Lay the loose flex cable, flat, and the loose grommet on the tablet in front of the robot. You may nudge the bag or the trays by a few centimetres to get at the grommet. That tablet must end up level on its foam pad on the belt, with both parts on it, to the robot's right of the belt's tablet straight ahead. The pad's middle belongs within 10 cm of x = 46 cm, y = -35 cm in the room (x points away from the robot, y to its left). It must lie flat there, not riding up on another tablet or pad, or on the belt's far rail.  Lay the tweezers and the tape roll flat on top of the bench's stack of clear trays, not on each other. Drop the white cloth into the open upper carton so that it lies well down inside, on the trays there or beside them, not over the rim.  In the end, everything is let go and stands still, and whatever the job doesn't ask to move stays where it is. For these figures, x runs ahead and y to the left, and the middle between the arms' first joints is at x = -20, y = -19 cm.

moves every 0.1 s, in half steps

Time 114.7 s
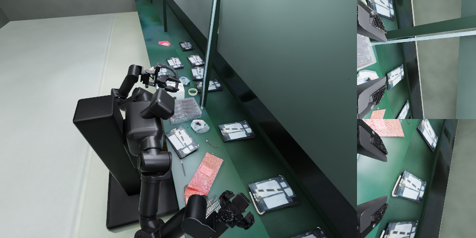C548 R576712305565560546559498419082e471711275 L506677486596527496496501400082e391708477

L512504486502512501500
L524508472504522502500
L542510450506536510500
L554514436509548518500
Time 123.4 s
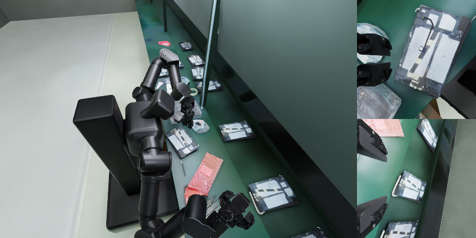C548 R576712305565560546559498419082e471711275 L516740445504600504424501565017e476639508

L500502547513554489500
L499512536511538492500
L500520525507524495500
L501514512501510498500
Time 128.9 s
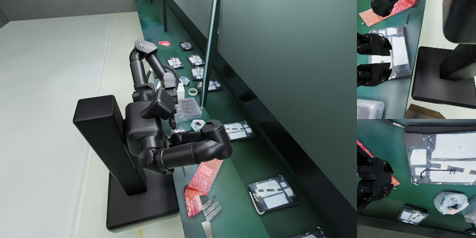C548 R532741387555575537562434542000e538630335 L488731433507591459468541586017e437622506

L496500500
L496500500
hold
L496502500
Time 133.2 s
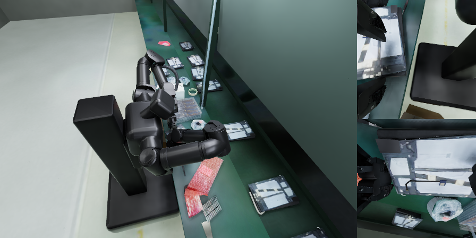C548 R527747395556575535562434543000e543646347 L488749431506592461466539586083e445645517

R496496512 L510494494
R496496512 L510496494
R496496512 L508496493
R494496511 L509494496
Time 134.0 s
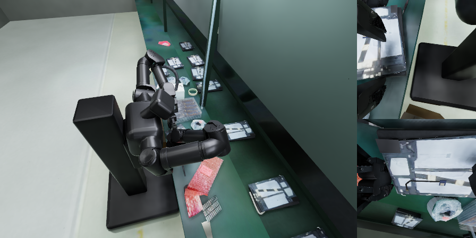C548 R527747395556575535562434543000e543645345 L488749431506592461466539586083e446645517

R511480508504496500500 L523480490
R529466506504494500500 L539464486496496498500
R561456505505494498500 L568458482497494496500
R580454502504492500500 L589458477497492496500
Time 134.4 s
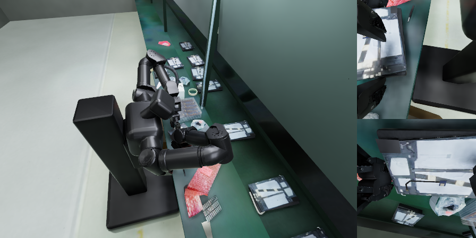C548 R537742394554576537561435545000e542641333 L496743428506592461463539584083e450644516

R592456497505492498500 L600462473498492495500
R591460494505494498500 L599466471498492495500
R587470489503494499500 L599472471499494497500
R585474488502492501500 L603474471499494497500
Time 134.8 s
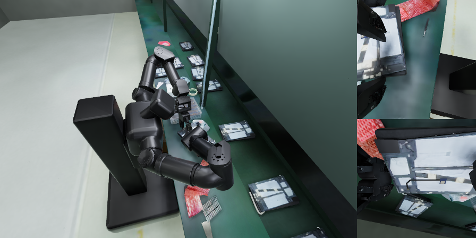C548 R558735392553574541558433547000e536638308 L514737423508592461459539582083e467636510

R584484483501494503500 L604478469500494496500
R589488481502494501500 L606482466498494495500
R591496478 L610486463497494496500
R592500476501496503500 L610490463497494496500
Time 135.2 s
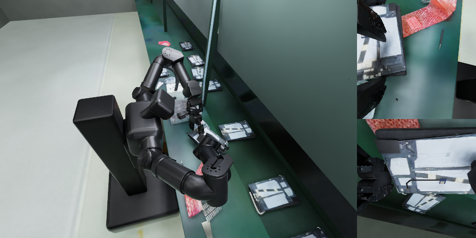C548 R578733387551575543556433549000e529636296 L534735417510592462456538581083e483633500

R593504474501494503500e485516467 L609496460497494496500
R593506474502494501500e493524474 L608498458497496496500
R589514472 L606502457497496496500
R589514472502494501500 L605504456497494496500
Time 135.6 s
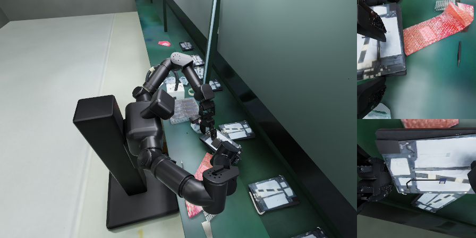C548 R598734381550574544555433551000e528639293 L554737410512592462454539580083e497635489

R591512473502492501500 L603504455497494496500
R589512472501494503500 L604502453497494496500
R591510473501494503500 L604500453499494497500
R594508477502492501500 L602500452498492499500
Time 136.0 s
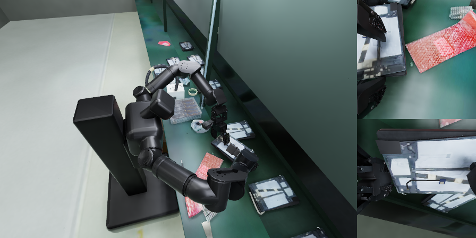C548 R618737374548575546553434552000e532644296 L573739402513592463451538578083e508642476

R594506477500490500500 L601500449496492498500
R594506477500490500500 L601500449497492496500
R587510480502490501500 L596504451497492496500
R582516482502492501500 L589506452495490497500e532578431
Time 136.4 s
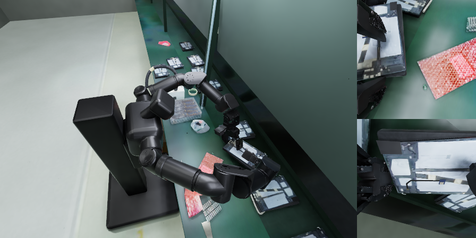C548 R638739367545575549550434555000e539653305 L592741393516592465447538576083e517653462

R553526489502494501500 L563516466496492498500e520574449
R528532499 L539524473494494499500
R507542508 L517534484
R497544514 L508538493
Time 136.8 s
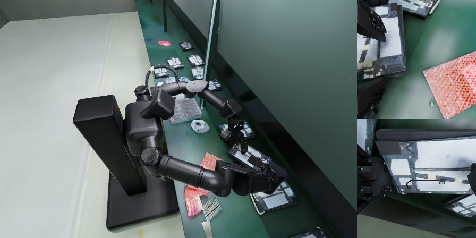C548 R645746365545575549550433556000e543663312 L598747390517592464445539574083e519664455

R490538515 L506532497
R491530513 L505522494e499536497
R491520513 L506514492
R490518515 L505510494
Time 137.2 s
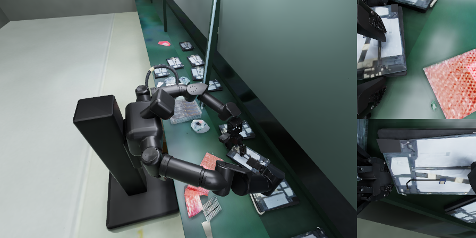C548 R645751364545575549550433556000e544667314 L598753390517592464445539574083e519669455

R490510515 L506502497
R490504515 L505500498
R494502511 L501500503
R500502504 L496500507
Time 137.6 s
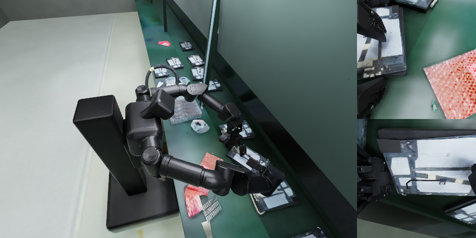C548 R645752364545575549549433556000e544669315 L598753390517591463445540573083e519670456

R504502500 L494498508
R508502497 L493498510e495510522
R505502498 L497498510e496514516
hold
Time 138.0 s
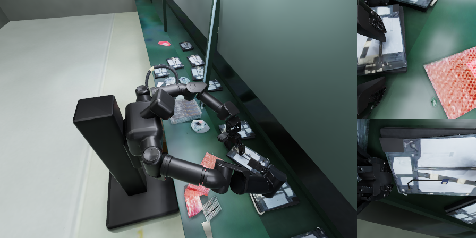C548 R646752364544574550549433556000e544672318 L597753391518591463445541573083e518670459

hold
hold
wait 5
R502480496 L498484508
R505460494 L494466515
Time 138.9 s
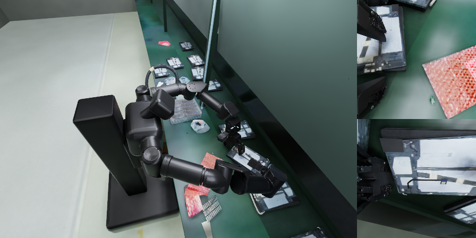C548 R646750364543575550549434556000e544671317 L596752392517591463445540573083e518669461

R510440489 L493452517
R507434488 L489450517503502499500
R492422460501498498520 L460466529506506501460
R479414432501498498520 L436478541510506503460e475470568
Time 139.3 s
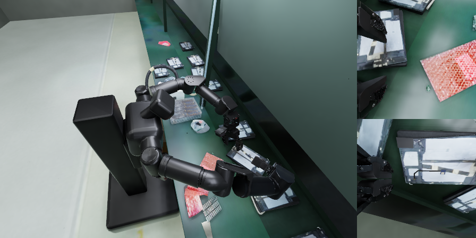C548 R646736358543574551549433556008e542663310 L590745397515593465446537576074e515663470

R473422402498502499516 L408492558515506506460e464468581
R465432398500500500507 L397494559515508506460
R462446396 L390494564515510506468
R466454396 L390496567516508504479
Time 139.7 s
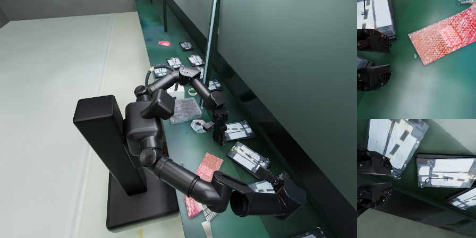C548 R638724336543575551549433556019e535654296 L568744410510596475449526582025e507656486

R475468423 L390496567517506502488
R486476445 L390494564517508502495
R492488473 L390490564517506502500e443454549
R500496487 L390488562517504502500e440454545
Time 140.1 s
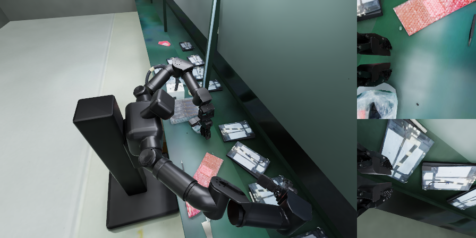C548 R636720327544574551549433556019e531653291 L545743423507599487452515587017e495649498

L390484562518506500500
L389484561518506500500
L394488555516504499500
L402492553516502499500
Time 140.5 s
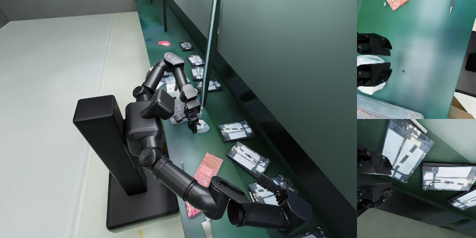C548 R636720327544575550549433556019e532653291 L523741435506600499455503589017e483644506

L430506538511502501500
L459520522504502500500
L483516511e496492500
L494506503e500488496
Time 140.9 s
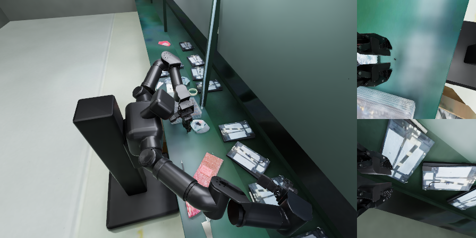C548 R636720327544574550549433556019e532653291 L515743439506600503456500590017e478644509

L503498504
hold
hold
L500522500503500499500
L502544501505500496500
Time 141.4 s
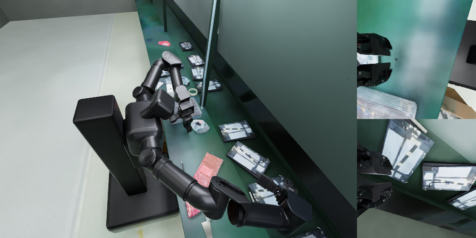C548 R636720327544574550549433556019e532653291 L516745439508600504455500590017e479644508

L495548502
L493544501
L497532501
L501524503
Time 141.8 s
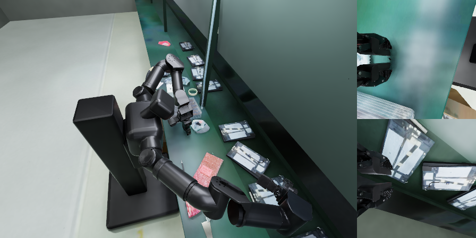C548 R636720327544575550549433556019e532653291 L515753439508600505456500590017e483647506

L502514501
L502508501
L502504501500500500483
L502504501500500500483
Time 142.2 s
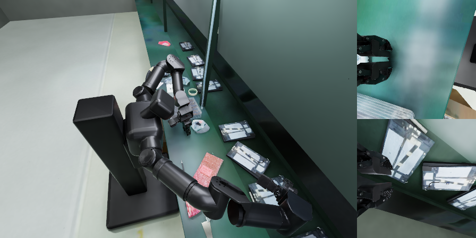C548 R636720327544575550549433556019e532653291 L516754440508600505456499590008e484647506

L500502500500500500489
L500502500
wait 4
L501486498
L503468495
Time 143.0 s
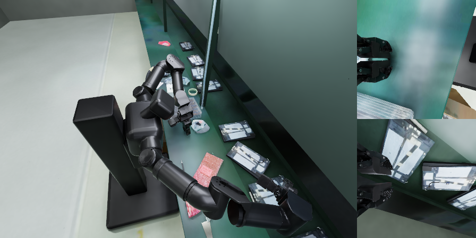C548 R636720327544575550549433556019e532653291 L515753439508600505456499590005e484647506

L534458477497500496496
L562458460497500494496
L592462445496500491496
L603468432495500493496
